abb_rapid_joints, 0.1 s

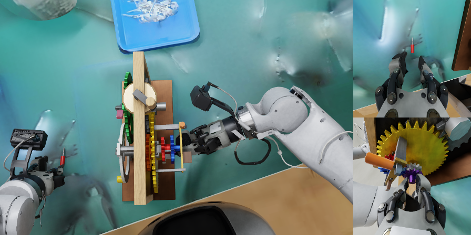R joints -75 -62 61 -79 3 -41 64, 302 -24 126, -6 98 -19, 53 -13 -84, 18. L joints 83 -38 -60 -107 41 11 -53, 354 277 66, 35 -16 -92, -35 -94 2, 27. Camera 233 5 946, 17 -5 -98, -30 -96 0
T_ROB_R: MoveAbsJ [-75.0,-62.2,61.0,-79.3,2.6,-41.0,64.2], vmax, fine, tool0;
T_ROB_R: g_MoveTo 17.8;
T_ROB_L: MoveAbsJ [82.7,-37.8,-59.9,-107.4,41.5,10.6,-52.9], vmax, fine, tool0;
T_ROB_L: g_MoveTo 27.0;

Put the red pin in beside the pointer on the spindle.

T_ROB_R: g_MoveTo 14.1;
T_ROB_L: MoveAbsJ [82.3,-39.0,-58.7,-106.2,43.2,10.9,-52.2], vmax, fine, tool0;
T_ROB_L: g_MoveTo 27.5;
